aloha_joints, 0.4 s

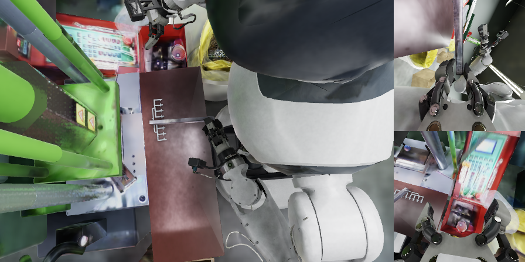R joints -108 -77 123 -133 -51 -28 63, 357 -344 143, 77 22 -60, 28 -96 1, 121. L joints 89 -40 -25 -121 -29 -8 -2, 159 -35 97, 33 -92 -22, 36 -9 93, 18. Camera 217 159 937, -2 -20 -98, -100 10 0
[1.560, -0.692, -0.437, -2.117, -0.504, -0.135, -0.043, 0.15, -1.886, -1.345, 2.149, -2.317, -0.897, -0.494, 1.096, 1.00]

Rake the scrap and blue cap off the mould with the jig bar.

[1.568, -0.688, -0.428, -2.113, -0.490, -0.147, -0.045, 0.00, -1.886, -1.345, 2.149, -2.317, -0.897, -0.494, 1.096, 1.00]
